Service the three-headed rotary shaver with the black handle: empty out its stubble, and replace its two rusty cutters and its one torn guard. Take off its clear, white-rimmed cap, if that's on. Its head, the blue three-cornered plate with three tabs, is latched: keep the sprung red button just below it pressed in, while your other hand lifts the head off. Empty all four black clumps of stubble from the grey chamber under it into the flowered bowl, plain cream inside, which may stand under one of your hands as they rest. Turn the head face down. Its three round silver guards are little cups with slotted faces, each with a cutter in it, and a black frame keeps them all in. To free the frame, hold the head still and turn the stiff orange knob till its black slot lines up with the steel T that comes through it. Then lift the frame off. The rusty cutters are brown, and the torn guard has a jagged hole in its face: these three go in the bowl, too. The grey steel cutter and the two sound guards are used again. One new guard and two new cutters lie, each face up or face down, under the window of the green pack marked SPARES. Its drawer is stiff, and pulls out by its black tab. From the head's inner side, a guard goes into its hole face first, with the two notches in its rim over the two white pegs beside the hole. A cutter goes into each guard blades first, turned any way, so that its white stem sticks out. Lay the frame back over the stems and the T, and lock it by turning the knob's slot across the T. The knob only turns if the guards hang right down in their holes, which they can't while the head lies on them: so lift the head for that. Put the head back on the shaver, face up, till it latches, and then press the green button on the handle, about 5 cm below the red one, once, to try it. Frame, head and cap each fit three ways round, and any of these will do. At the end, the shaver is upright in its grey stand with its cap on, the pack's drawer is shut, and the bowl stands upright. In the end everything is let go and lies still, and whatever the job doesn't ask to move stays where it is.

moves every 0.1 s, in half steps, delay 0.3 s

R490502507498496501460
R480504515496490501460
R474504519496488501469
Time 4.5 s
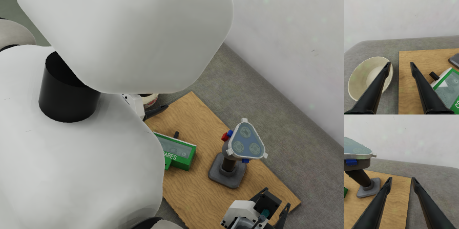C556 R547681329560527575577506436046e492655270 L490688391574537557559507419046e431651343

R476502518496488501488
R476504518496488501500e508500491
R480504515496490501500e510498491
R481504512496490501500
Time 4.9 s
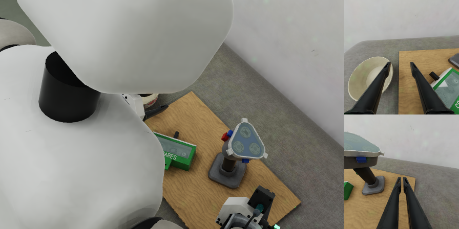C556 R543682332555529578581505441000e492655270 L490688391574537557559507419046e431651343

R477502514498490501500
R476502516496488501500
R476504516496488501500
R476502516496488501500
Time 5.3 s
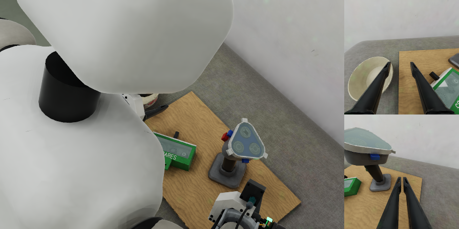C556 R539682335549531582585504448000e492655269 L490688391574537557559507419046e431651343

R477502514496490501500
R477502514498490501500
R475504514498490501500e510500497
R473506515496488501500e511500496
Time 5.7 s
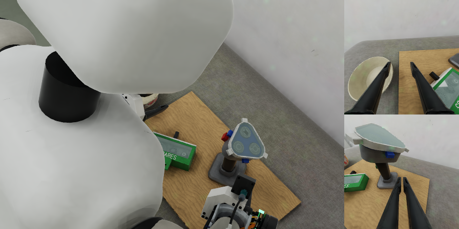C556 R534683338541534584589504455000e492655270 L490688391574537557559507419046e431651343

R475506514496488499500
R475504514496488499500
R477504514496490501500
R477504514498490501500
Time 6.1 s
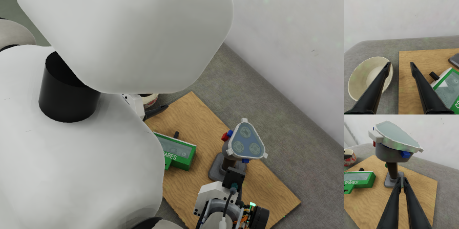C556 R528684341534536587593503463000e493655269 L490688391574537557559507419046e431651343

R475504514498488501500
R473504513496488501500
R473506513496488501500
R473506515498488501500
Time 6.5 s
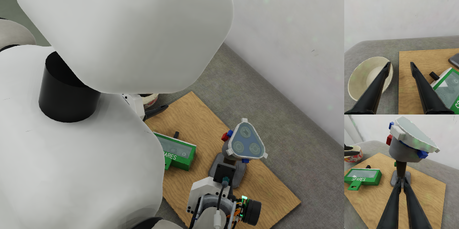C556 R524685343528538588595503469000e493655270 L490688391574537557559507419046e431651343

R477504514498490501500
R476504512498490501500
R473506513497490499500e511500503
R473506513496488499500e511500503
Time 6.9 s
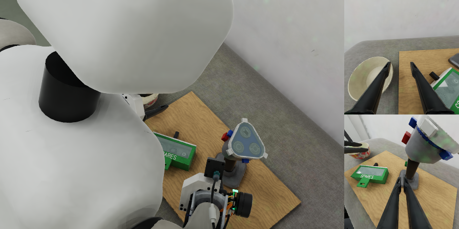C556 R518686346519540590597503478000e493655271 L490688391574537557559507419046e431651343

R474506510496488499500
R475506512498488501500
R475506512498488501500
R475504512497490499500
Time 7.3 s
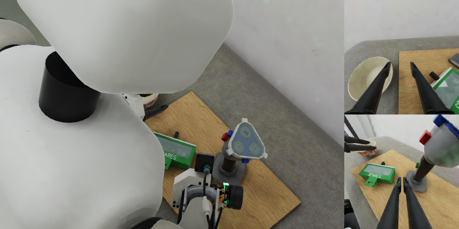C556 R513687348513542590599502484000e494655272 L490688391574537557559507419046e431651343

R473504513497490499500
R475506512498488501500
R476506512498488501500
R478504511497492499500
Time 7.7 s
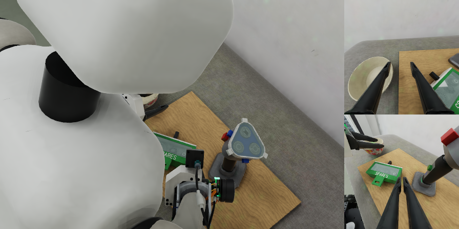C556 R507688351506543590600502492000e494655274 L490688391574537557559507419046e431651343

R480502510497492499500
R482502510500492500500e514500506
R487502506e518500503
R493504504497496499500
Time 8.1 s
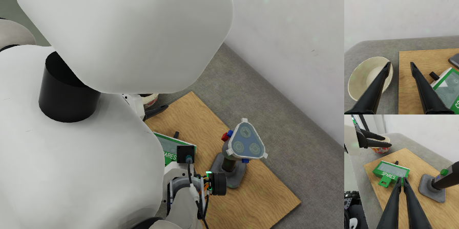C556 R503689353500545589600502499000e494655276 L490688391574537557559507419046e431651343

R490502507497494499500
R488502508500494500500
R490502507500494500500
R492502507
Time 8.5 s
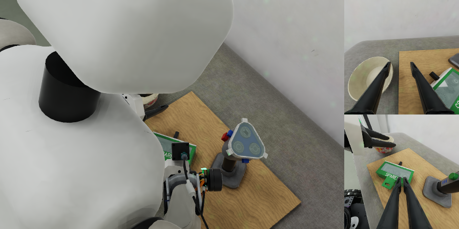C556 R500689355496545589600502504000e496655277 L490688391574537557559507419046e431651343

R492500507497496499500
R492500507
R494500506500496500500
R493502504e514498504
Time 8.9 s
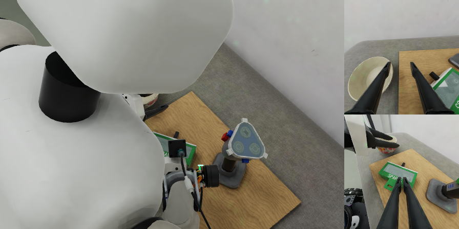C556 R498690356493546589600502507000e497655278 L490688391574537557559507419046e431651343

R493500504499496498500e516498503
R497502503
R499502503
R497502503500498500500
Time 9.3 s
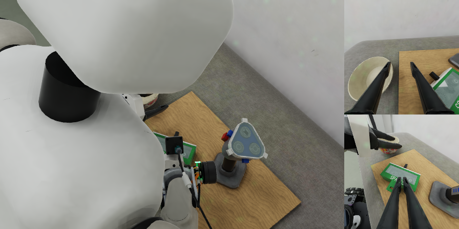C556 R497689357491546588600502509000e497655280 L490688391574537557559507419046e431651343

R495500506500496500500
R495500506
R495500506498496501500
R495500504
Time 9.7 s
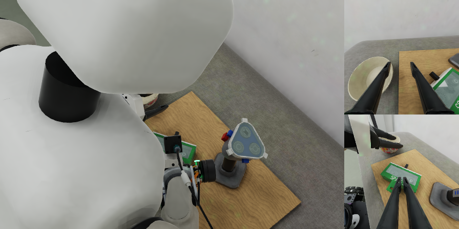C556 R496690357490546588599501511000e498655280 L490688391574537557559507419046e431651343

R495500504
R495502504500496500500
R497500505e514498506
Re514498504
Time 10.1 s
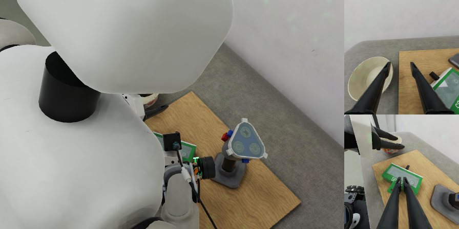C556 R495690358488547587599501513000e499654281 L490688391574537557559507419046e431651343

hold
hold
hold
L503498501e500500500
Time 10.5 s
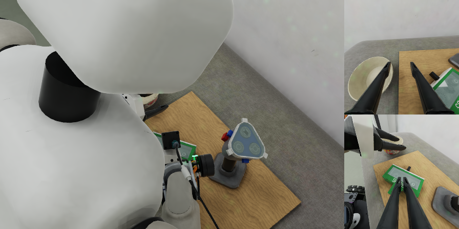C556 R495690359486547587599501515000e500654282 L490688391574537557559507419046e431651343

L507496502497496503500e504500501
L513490507494492506500e509502501
L519484507492490507500e511502503
L523478505490488507500e513502502
L524476503485488507500e516502503
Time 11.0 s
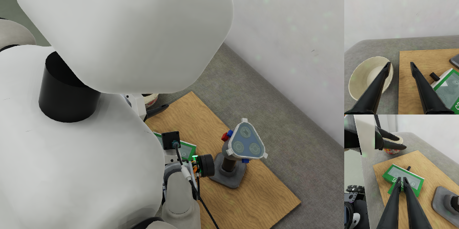C556 R495690359487547587599501515000e500654282 L491688391571540558561507421046e432651343

L523474499483488505500e516502503
L520474496483488505500e515502501
L518474492482490504500e515502501
L516476491484492503500e513502502
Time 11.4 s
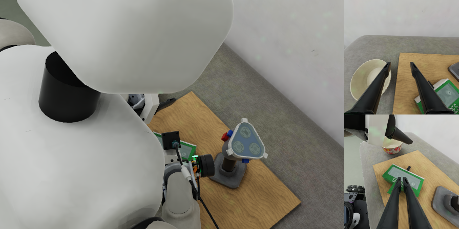C556 R495690359487547587599501515000e500654282 L495684392563550560567504426046e435651344

L512482490487494500500e509500501
L508488493492496501500e506500500
L503494497e504500501
L502496499
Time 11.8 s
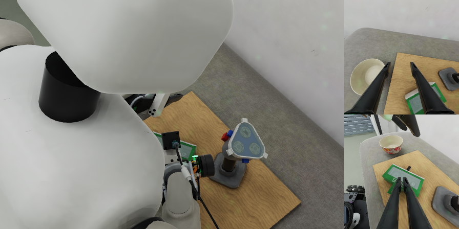C556 R495690359487547587599501515000e500654282 L498679390557559557572497431046e437652344

hold
hold
hold
L499506498494498500500e503500501
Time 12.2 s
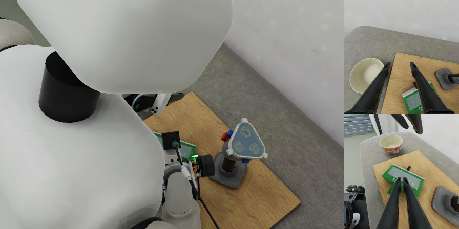C556 R495690359487547587599501515000e500654282 L498678389556561556573496432046e438652344

L498526492475494506500e507500508
L496546482453488511500e516500516
L496552468438484516500e521500521
L496550453426484517500e524498524
L501538443421486517500e524498524
L503524442426488513500e522496522
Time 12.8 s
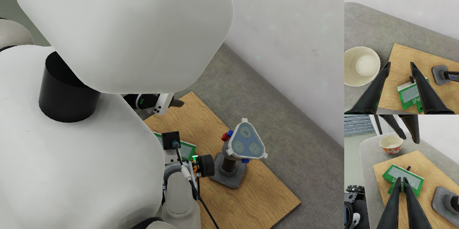C556 R495690359487547587599501515000e500654282 L497685385549577541578483439046e440652346

L506508452442492508500e518496517
L504500472464496505500e512498511
L501498491488498502500e504498507
hold
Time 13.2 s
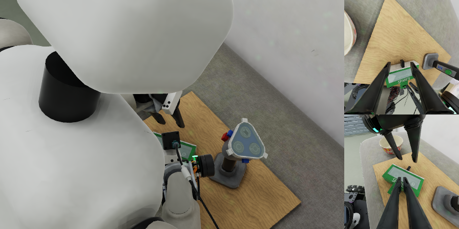C556 R495690359487547587599501515000e500654282 L497692373537593497585465462046e444651350

hold
hold
hold
L500500500500500500471
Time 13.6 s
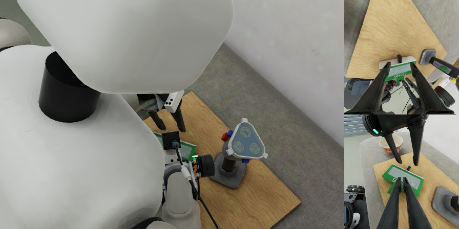C556 R495690359487547587599501515000e500654282 L498692370536593488587462467046e445651352

L500500500500500500471
L500500500500500500484
hold
hold
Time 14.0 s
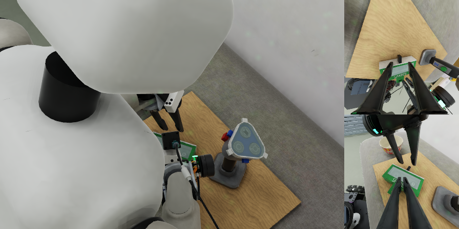C556 R495690359487547587599501515000e500654282 L498692371536593488587462467026e445651352

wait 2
R498502501 L500502500
R498504501 L500504500
R497504503 L500506500
R497504503 L502506499
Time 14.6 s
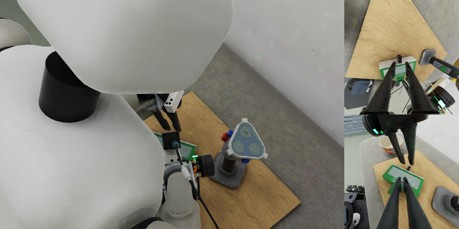C556 R495690359487547587599501514000e500654282 L498692371536593488587462467018e445651352

R497504503 L502504499
R499504503499498498500 L503502501
R499502503 L503502501
L503502501
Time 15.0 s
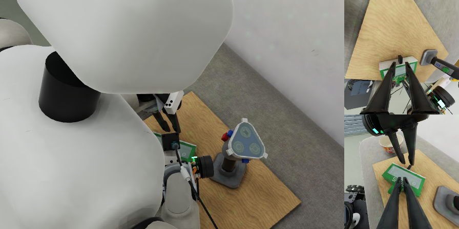C556 R495691359487547587599501514000e500654283 L498693370535593488587463467018e446651352

R496502501 L503502501
R497502503e512498505 L504504501
R497502503e513498507 L504504499
R500504500 L502504499
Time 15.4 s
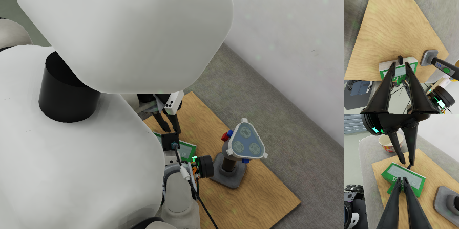C556 R495692359487548587599501515000e500654284 L498693370535593488587463467018e446651352

R498504501 L503504501498498501500
R499502503 L503504501
hold
R498502501
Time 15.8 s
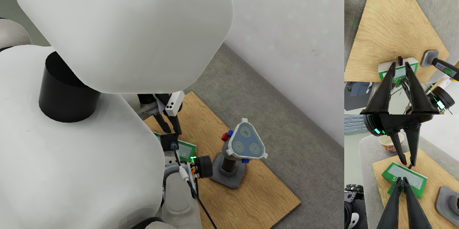C556 R494693359486548587599501515000e502654284 L498695370535593488587463467018e446651352

R498504501
R499504503
R499502503
R498502501
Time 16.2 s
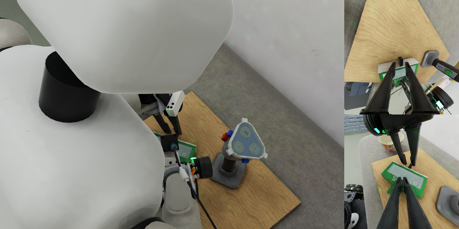C556 R494694359486548587599501515000e502654285 L498695370535593488587463468018e447651352

R498504501
R499504503e511498507
R499504503e511496507
R502504499
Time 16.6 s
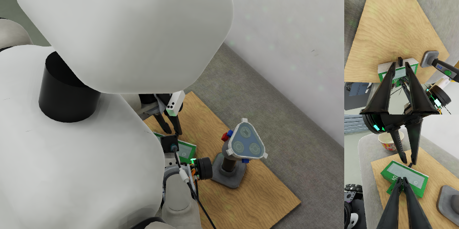C556 R494695359486548587599501515000e502653285 L498695370535593488587463468018e447651352

R500500500
hold
R500498500
hold
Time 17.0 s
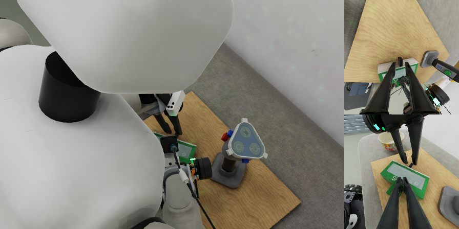C556 R494695360486547587599501515000e503653286 L498695370535593488587463468018e447651352

R500500500 L504510499
R500502500 L507520496
L505512496500500500490
L502502499500500500490
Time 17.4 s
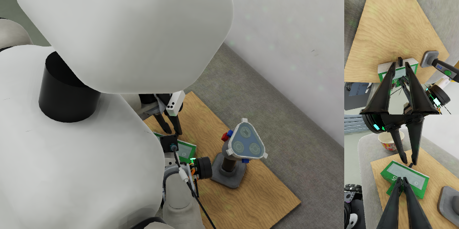C556 R494695360486548587599500515000e503653286 L499695370535593488587463468018e447651352

hold
hold
hold
hold
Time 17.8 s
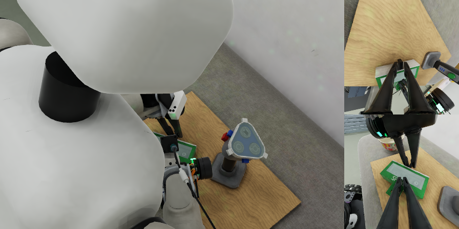C556 R494695360486547587599500515000e503653286 L499697370535593488587462468011e448651352

L504500511
L507500523
L507500521
L507500521
L508500525
L507500523
L507500521
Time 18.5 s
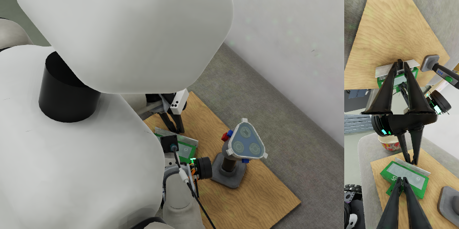C556 R494695360486547587599500515000e503653286 L501697373535593488587462468011e450650354

L506500519
L505500517
L505500515
L503500510502500499507
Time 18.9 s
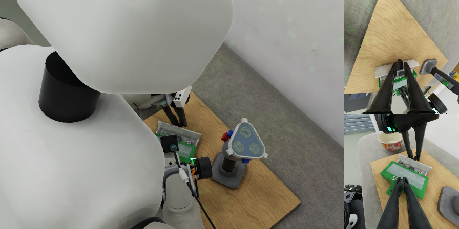C556 R494695360486547587599500515000e503653286 L502697378536593488587462468011e453649357

L501500504502500499507
L500500500500500500505
hold
hold
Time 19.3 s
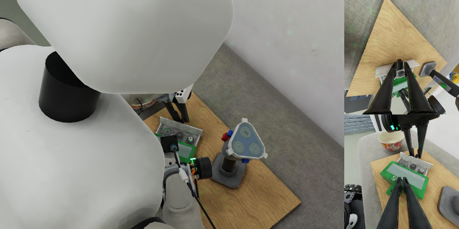C556 R494695360486547587599500515000e503653286 L503697380536593488587462468016e455648359

hold
R499472498 L498472501
R499444498 L498444501
R502460499e520498485 L497466499
R502488499e514496498 L497494499
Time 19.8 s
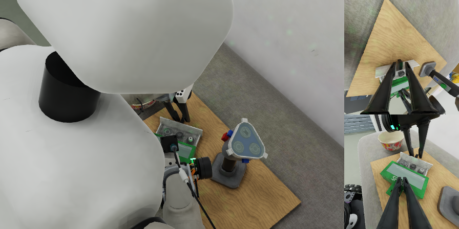C556 R494694360486548587599500515000e503653286 L503696380536593488587462468017e454648359

L497504499
R499496503 L497502499
R499496503
hold
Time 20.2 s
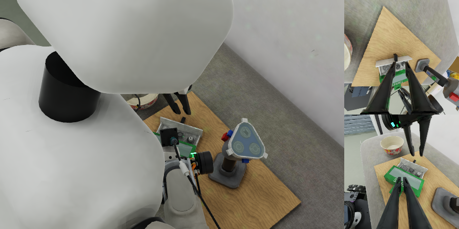C556 R494688359486548587599501515000e506653283 L504690380536592488587462468017e453648359

R501496502
R501496502
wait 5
L501500496503504501500e501500502
L503498484507518508500e500498506
L503496470513532515500e500496515
L501494464519540519500e500494519
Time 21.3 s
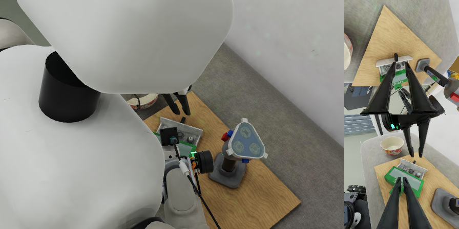C556 R494688360486548587599501515000e506653283 L503690380536593488587463467017e452648360

L493500464519540521500e500494519
L488502470516534518500e499494515
L490502482511522513500e499496511
L496500495506510505500e502498506
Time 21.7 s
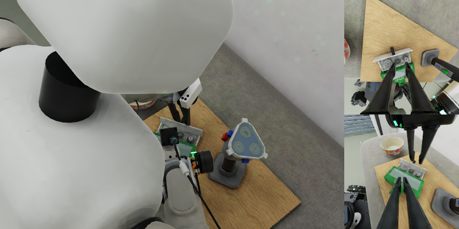C556 R494688360486548587599501515000e506653283 L503690374521597491580477444017e452648362

hold
hold
hold
hold
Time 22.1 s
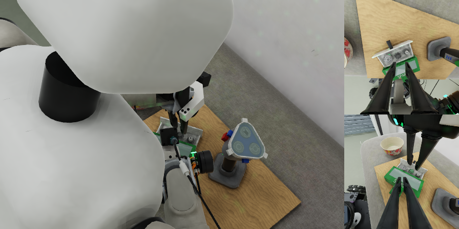C556 R494688360486548587599501515000e506653283 L501690371513599495573487433017e452647364

L488508508504508507500e497496509
L459522523512524519500e488490527
L451524532513526521500e484488530
L473512521506512511500e492494515
L495500506
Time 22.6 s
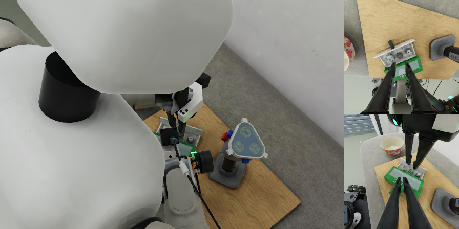C556 R494688360486548587599501515000e506653283 L497692372506600498567494426017e451646365

hold
hold
hold
hold
